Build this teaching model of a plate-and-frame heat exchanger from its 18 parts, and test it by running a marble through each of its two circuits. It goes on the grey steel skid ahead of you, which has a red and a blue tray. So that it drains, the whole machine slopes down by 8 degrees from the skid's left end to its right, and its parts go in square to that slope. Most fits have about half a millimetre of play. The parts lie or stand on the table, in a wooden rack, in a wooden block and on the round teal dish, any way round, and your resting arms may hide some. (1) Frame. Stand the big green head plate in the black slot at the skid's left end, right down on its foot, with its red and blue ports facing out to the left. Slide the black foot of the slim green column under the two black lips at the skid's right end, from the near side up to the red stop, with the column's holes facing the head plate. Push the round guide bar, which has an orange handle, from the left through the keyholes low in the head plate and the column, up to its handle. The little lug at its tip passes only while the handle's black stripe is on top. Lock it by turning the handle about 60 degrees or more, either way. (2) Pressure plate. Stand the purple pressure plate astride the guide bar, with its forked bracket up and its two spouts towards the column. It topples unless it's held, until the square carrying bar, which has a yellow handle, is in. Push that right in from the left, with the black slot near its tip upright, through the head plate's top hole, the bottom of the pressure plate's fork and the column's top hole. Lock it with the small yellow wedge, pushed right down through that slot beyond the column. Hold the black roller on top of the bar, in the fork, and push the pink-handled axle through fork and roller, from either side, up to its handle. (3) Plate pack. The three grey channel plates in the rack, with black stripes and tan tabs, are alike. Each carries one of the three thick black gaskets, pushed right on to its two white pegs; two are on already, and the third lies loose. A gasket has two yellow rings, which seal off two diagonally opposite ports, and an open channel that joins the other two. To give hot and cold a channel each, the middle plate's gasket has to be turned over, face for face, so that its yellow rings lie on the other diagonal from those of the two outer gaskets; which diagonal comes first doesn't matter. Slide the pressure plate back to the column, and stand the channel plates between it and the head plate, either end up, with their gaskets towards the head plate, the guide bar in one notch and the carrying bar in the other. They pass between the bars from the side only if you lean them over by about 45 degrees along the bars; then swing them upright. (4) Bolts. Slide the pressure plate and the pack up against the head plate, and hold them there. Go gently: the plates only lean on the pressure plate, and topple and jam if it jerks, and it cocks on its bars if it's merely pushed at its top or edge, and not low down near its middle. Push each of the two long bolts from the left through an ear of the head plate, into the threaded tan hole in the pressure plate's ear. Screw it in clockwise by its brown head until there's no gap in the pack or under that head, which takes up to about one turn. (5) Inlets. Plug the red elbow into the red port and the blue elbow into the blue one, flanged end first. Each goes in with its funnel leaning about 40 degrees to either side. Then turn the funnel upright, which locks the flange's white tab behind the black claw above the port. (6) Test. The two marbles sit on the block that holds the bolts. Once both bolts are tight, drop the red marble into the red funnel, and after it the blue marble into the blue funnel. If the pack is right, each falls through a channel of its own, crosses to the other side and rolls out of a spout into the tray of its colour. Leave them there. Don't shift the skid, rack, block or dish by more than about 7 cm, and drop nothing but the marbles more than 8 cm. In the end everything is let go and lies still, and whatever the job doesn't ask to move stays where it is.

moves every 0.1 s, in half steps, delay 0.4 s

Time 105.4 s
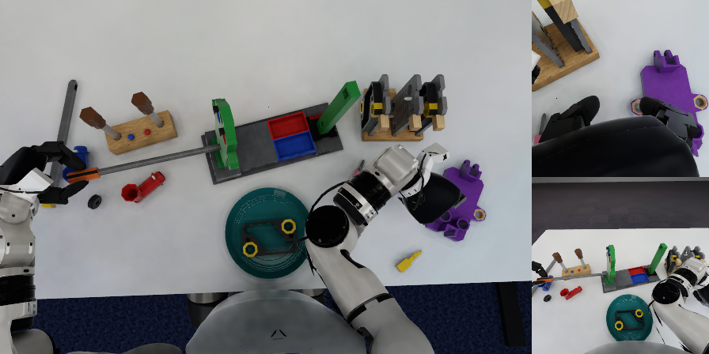C578 R581659282533583545585494448049e526626255 L419646279552585509475506597018e424611215

hold
hold
hold
hold
hold
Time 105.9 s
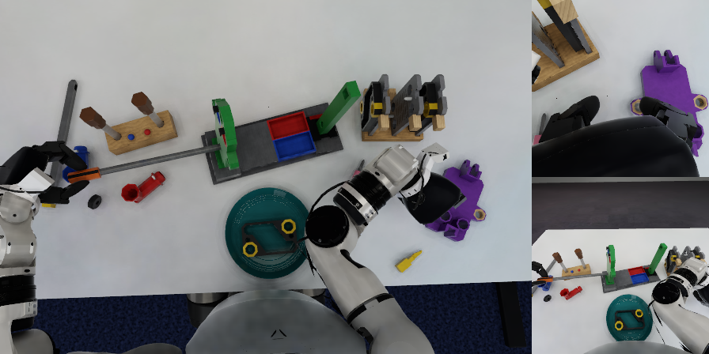C578 R581659282533583545585494448049e526626255 L419646279552585509475506597018e424611215

L500502500
L504502500
L510500502
L514500505
L510500502
L512500505502500500490
L516500507
L514500505
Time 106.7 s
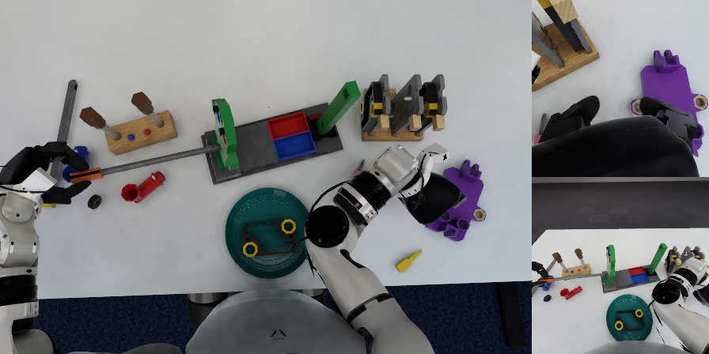C578 R581659282533583545585494448049e526626255 L420646279552585508474506596018e424611215

L516502505
L518502507
L516502507502502498490
L516500507
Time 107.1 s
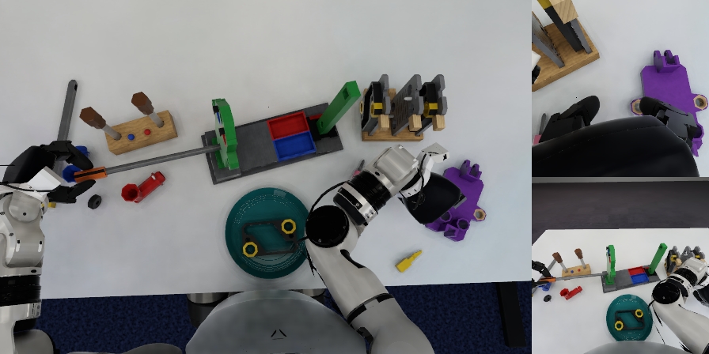C578 R581659282533583545585494448049e526626255 L421646280551586508474506596018e424611215

L518500507
L518500507504500500490
L520500507
L520500507
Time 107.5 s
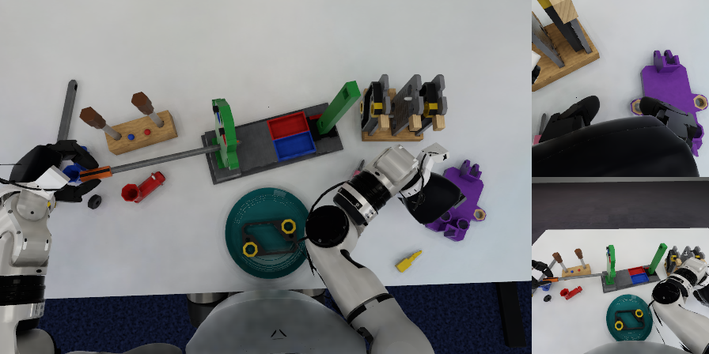C578 R581659282533583545585494448049e526626255 L423647280551586508474506596018e424611215

L516500507
L516500507
L518500509
L518500507
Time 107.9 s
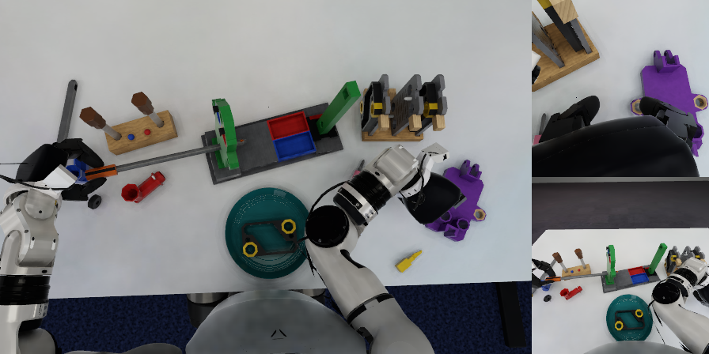C578 R581659282533583545585494448049e526626255 L426647281550586509474505596018e424612215

L518500507
L518500507
L518500507
L518500507504502500490
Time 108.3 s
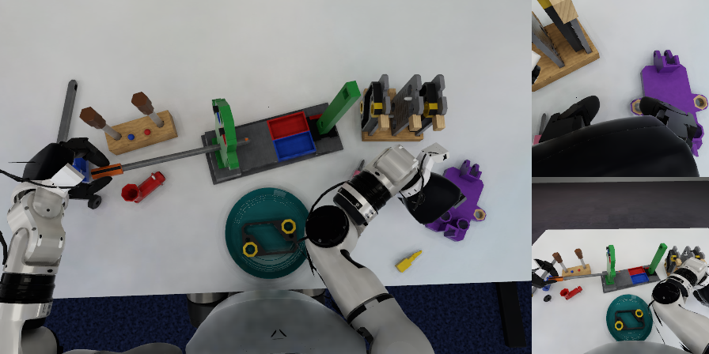C578 R581659282533583545585494448049e526626255 L428647282551586509474505596018e425612216

L520500509
L516498509
L510498506
L508498504
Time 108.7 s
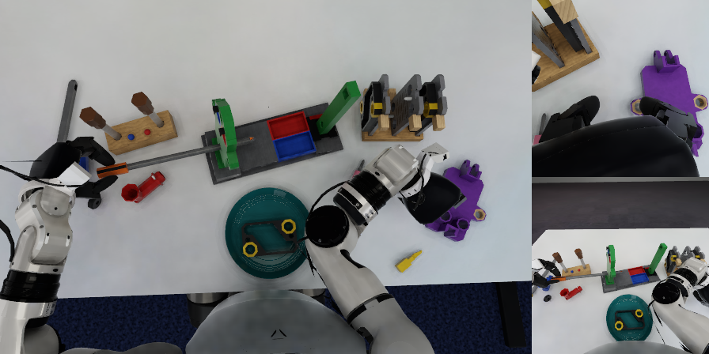C578 R581659282533583545585494448049e526626255 L430648282551586510474505596018e425613216

L508498504
L506498504
L506498504
L506498504
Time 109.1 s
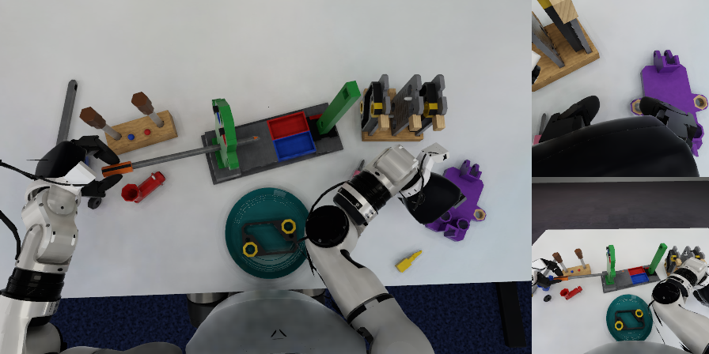C578 R581659282533583545585494448049e526626255 L432648283551586510474504596018e425613217

L504498504
L502498504
L502498504
hold
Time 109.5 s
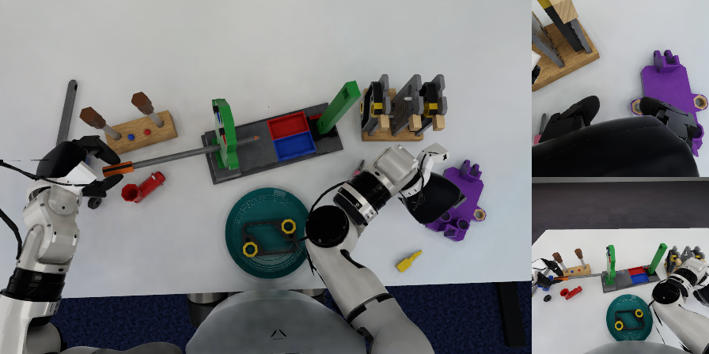C578 R581659282533583545585494448049e526626255 L433648283551586510474504596018e425613217

hold
hold
hold
L502500500
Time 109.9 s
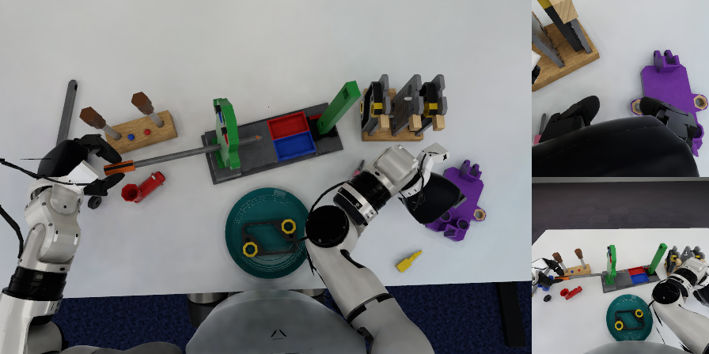C578 R581659282533583545585494448049e526626255 L433648283551586510475503597018e425614217

L504500502
L510502504500500502490
L514502505
L512502503500500504490
L512504503
L514504503
L514504503
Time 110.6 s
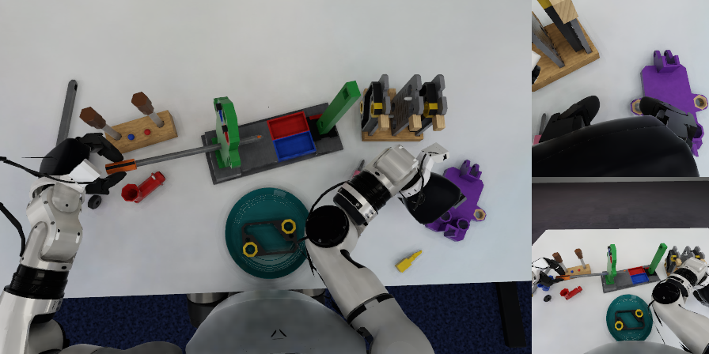C578 R581659282533583545585494448049e526626255 L435648284550586510475503597018e425614218

L514504503
L516504503
L514504503
L514504503
